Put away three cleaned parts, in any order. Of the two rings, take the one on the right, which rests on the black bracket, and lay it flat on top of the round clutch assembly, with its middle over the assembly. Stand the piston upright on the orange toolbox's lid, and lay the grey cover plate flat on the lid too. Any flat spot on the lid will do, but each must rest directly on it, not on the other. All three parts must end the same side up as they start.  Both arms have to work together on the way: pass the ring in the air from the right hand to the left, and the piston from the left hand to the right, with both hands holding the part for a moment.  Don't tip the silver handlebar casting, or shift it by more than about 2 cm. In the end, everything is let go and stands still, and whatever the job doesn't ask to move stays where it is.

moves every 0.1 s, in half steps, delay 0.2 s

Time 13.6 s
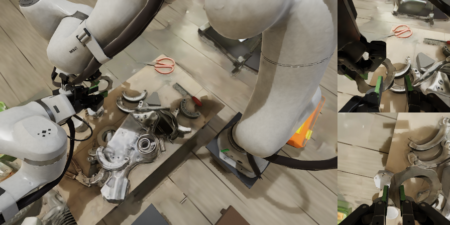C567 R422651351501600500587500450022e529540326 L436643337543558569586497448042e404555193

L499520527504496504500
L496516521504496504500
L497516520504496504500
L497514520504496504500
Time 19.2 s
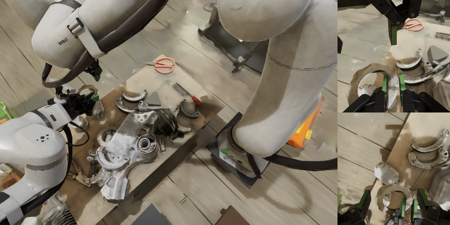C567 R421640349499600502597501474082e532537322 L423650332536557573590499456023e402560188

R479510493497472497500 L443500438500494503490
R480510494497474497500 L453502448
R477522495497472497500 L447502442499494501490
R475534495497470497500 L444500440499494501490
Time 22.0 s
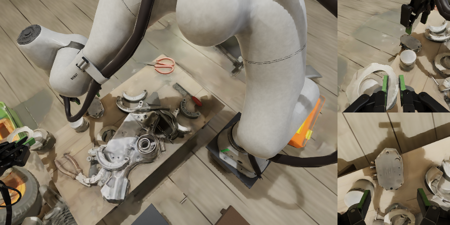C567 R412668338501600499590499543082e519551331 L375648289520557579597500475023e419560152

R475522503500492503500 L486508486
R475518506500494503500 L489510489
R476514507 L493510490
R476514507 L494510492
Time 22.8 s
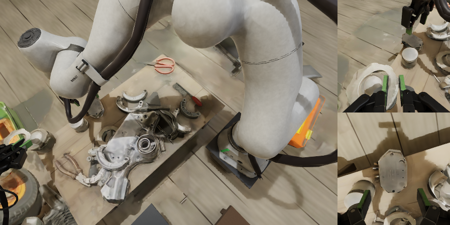C567 R410670338500600499588500547082e517554331 L373649287520558579597500475023e419560151

R496502501
hold
R501496501
R504496501
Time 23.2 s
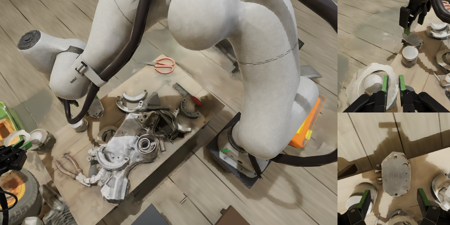C567 R408671338500600499588500547082e516555332 L373649286520557579597500475023e419561150

R506498500
R506498500
R506498500
R506498500
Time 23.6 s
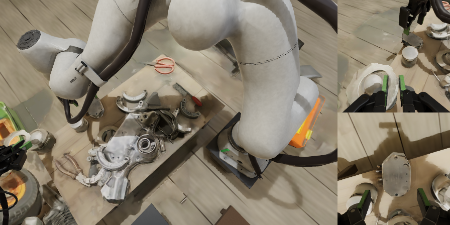C567 R408671339500600499588501547082e516555332 L373649286520557579597500475023e419561150

R506498500
R506498500
R506498500
R504498499
R504498499
R504498499
R504498499
R504498499
R504498499
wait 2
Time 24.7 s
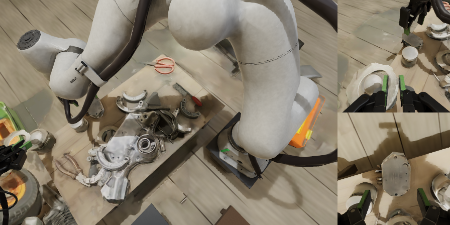C567 R408671338500600499588500547082e516555332 L373649287520557579597499476023e419561150

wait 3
R501512501 L497510506
R501522501500500500500 L493520510
R503544503500498500500 L489540520
R501562504501494501500 L482558527
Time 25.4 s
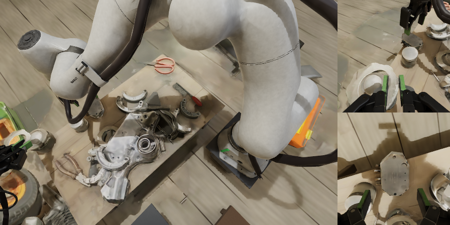C567 R409671339501600500588500547082e516555332 L373649287521557579597499475023e418561151

R499576501501494501500 L476568536
R493580499500494503500 L473568538
R489564497 L476552533504498504490
R486550497 L478544528507498504490
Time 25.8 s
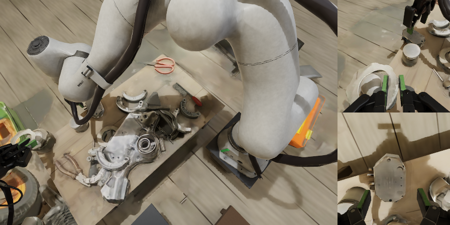C567 R412679340501600500588499548082e515556332 L372657290522560577597497475023e413563155

R483536497 L478540523507498504490
R483530497 L479538519507498504490
R483526497 L480534517507498504490
R483522497 L483530514507498504490
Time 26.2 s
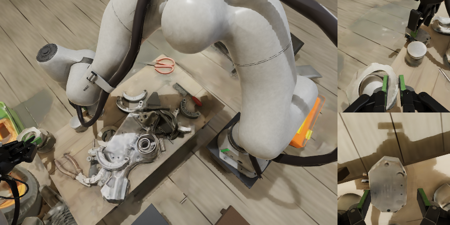C567 R412684340501600500587500549082e514559333 L371663294522560577597497475023e408566159

R483520497 L485528513507498504490
R483518497 L486528509506498506490
R483516497 L487526507506498506490
R483516497 L487526507506498506490
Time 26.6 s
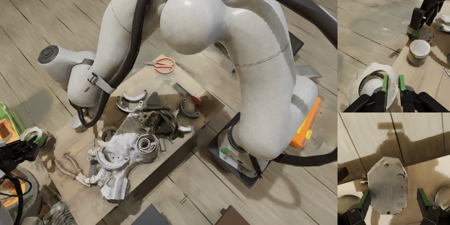C567 R412686340501600500587500549082e513560333 L370666295522559578597497475023e406569160

R483516497 L489524506506498506490
R484514499 L487520504506498506490
R486510500 L487516504506498506490
R489506503 L487512504506498506490
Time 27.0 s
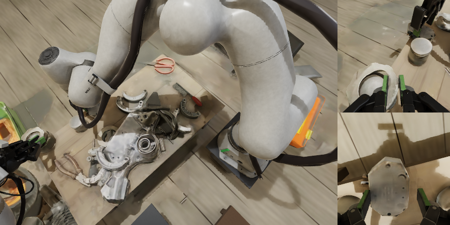C567 R411687339500600500587500550082e513560333 L370668295522559578597497475023e405571161

R492500503 L487510504504498504490
R497498503500502500460 L489510503504498504490
R501496501501500499460 L490510504503498506490
R503498500501500499460 L492510503504498504490
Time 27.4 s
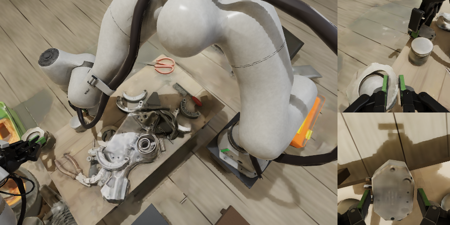C567 R410688339499600500587501550079e512562334 L370669295522558578597497475023e405572160

R504498499500500497460 L496506504
R504498499500500497460 L497502503
R504498499500500497460
R504498499500500497460
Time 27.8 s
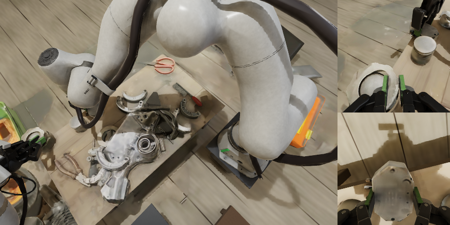C567 R409688339499600500587501550066e512562334 L369670296520557579597499476023e404573160

R504498499
R504498499
R504498499
hold
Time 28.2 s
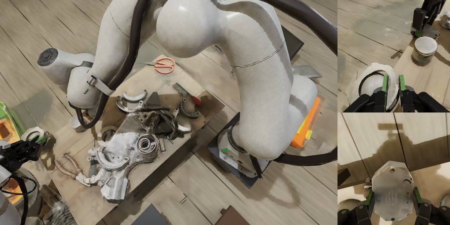C567 R409688339500600500587500550066e511562333 L368670296520557580597500476023e404574160

hold
hold
hold
hold
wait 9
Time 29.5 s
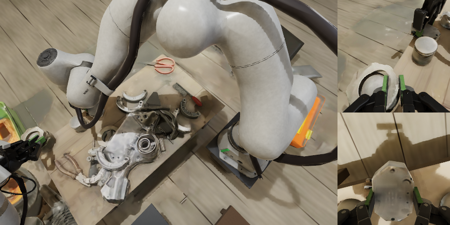C567 R410688339500600500587500550066e511562333 L368670296520557579597500476022e404574160

L504500499
L504500499
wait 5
L500500497500498500518
L500500497500500500518
L499500499500500500518
L500500500500500500510
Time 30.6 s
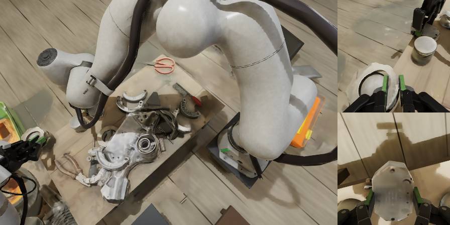C567 R410688339500600500587500550066e511562333 L369670296520558579597500476030e404573160

hold
hold
hold
hold
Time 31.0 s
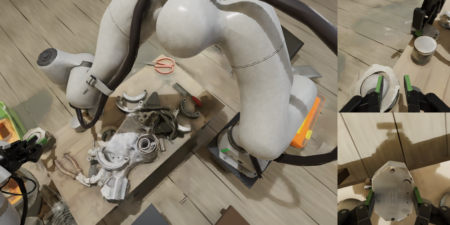C567 R410688339501600500587500550066e512562333 L369670296520558579597500476040e404573160

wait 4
R500476500 L500498500
R500454500
R504416501 L500476500
R509386503 L500456500
R528398514500500500490 L504452501494490494540
R548420525500502500490 L510456501489482489540
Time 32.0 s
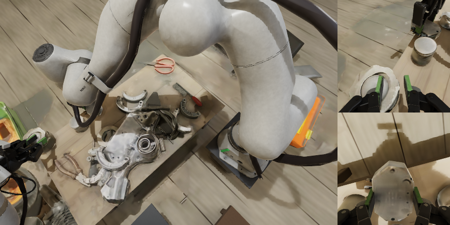C567 R409679340500600500587500549066e514558332 L368667296520557580597500476040e405572160

R571454536500504500490 L516476504483472483540
R582480542499506499490 L517490506479464479538
R584490543500506500490 L520502508477458478530
R580490542500506503490 L517508511474456478520
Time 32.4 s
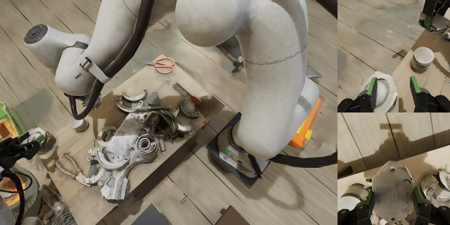C567 R417669345501600500589499546066e521549331 L370661297516559579599491487071e407566162

R572488540500506506490 L517510514474456478511
R571484539499506507490 L514508514474456478500
R570482540500506506490 L511508514474454478500
R568482542501504507490 L510506513473454479500
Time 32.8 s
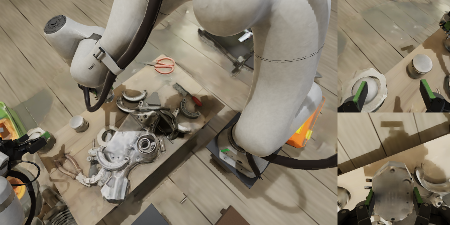C567 R430668352503600500591497541066e528543330 L374662300508566575597478509091e409557170

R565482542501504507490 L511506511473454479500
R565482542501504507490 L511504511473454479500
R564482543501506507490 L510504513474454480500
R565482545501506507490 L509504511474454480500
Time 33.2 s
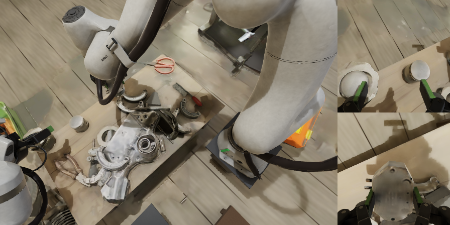C567 R442667358503600499593497537066e535538329 L377662302502573568588467533091e413547182

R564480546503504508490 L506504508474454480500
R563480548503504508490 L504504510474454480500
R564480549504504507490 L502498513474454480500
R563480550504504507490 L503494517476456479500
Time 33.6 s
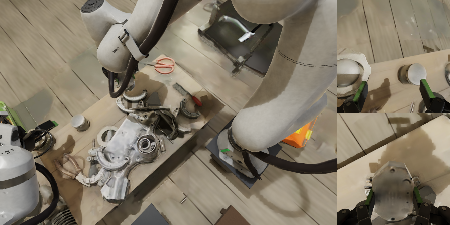C567 R453665365503600498595498532066e541534326 L380664304498581559574462555091e421539196

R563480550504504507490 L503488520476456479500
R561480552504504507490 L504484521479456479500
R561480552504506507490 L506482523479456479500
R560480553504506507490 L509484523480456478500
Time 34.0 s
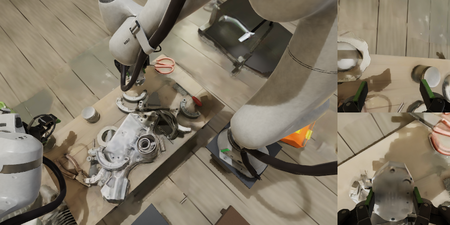C567 R465663371503600498596497528066e547531323 L382665305496588547554463575091e432533210

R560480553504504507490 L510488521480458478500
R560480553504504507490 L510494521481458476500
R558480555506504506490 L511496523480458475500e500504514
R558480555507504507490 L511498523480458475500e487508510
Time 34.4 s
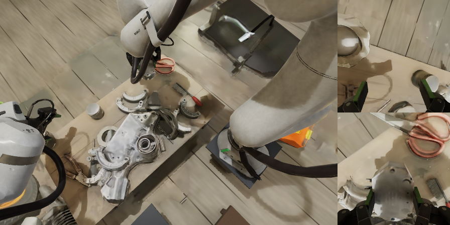C567 R477662378503600497597498522066e551528320 L385664308497593537532466589091e440530217

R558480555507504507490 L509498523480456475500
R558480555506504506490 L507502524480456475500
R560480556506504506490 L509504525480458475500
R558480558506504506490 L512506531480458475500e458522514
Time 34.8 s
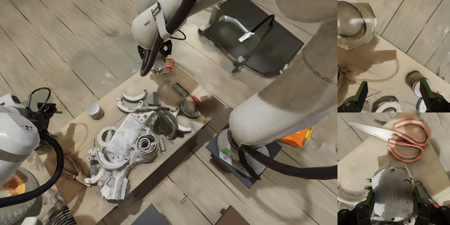C567 R488660385503600498598498518066e554527317 L388663309502596526506474596091e441530219

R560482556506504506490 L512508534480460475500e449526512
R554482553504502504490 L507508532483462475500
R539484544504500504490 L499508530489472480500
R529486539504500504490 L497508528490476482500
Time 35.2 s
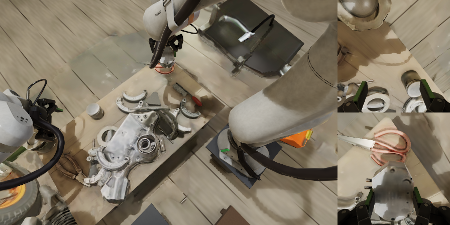C567 R499658392502600498599498513066e557526316 L391663311508598517483485597091e439531220

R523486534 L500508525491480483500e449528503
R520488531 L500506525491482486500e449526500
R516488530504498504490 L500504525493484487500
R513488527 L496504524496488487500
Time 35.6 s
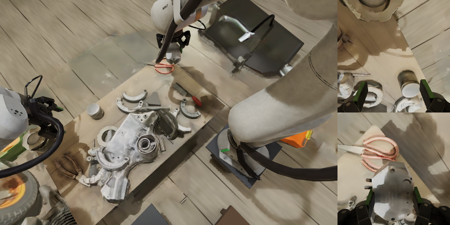C567 R505657395502600499599499511066e558525315 L393664312513598512469492595091e435533220

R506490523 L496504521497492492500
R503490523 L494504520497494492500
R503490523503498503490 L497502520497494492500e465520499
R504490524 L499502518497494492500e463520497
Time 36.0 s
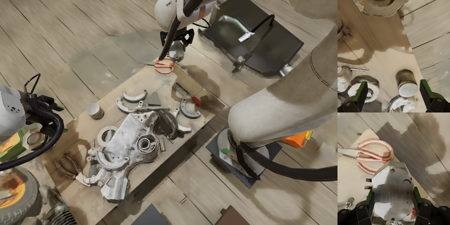C567 R508657397501600499600499509066e559525315 L393664313516598511463496593091e432535220

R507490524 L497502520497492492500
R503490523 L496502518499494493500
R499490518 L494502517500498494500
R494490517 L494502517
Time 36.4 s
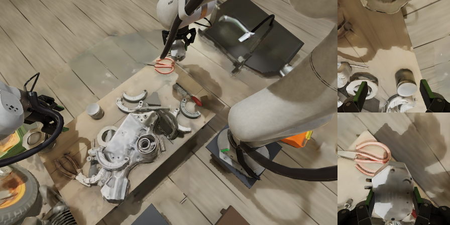C567 R510657398501600499600499508066e559525315 L393664314518598510458499591091e430536220

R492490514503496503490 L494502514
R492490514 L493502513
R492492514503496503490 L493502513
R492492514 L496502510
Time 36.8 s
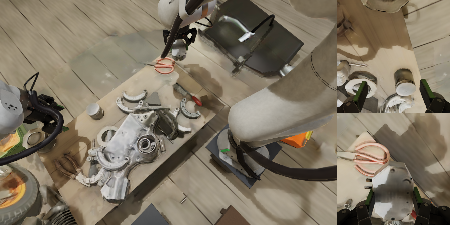C567 R510657399501600499600499508066e560525315 L393664314519598510458499591091e429537220

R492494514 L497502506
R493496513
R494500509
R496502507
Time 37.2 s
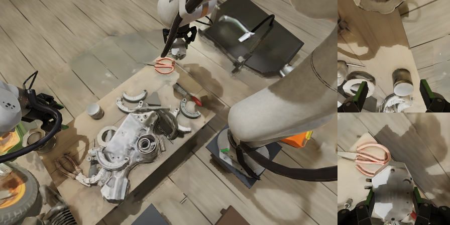C567 R510655400500600500600500510066e560525315 L393664316520597510458499591091e427538220

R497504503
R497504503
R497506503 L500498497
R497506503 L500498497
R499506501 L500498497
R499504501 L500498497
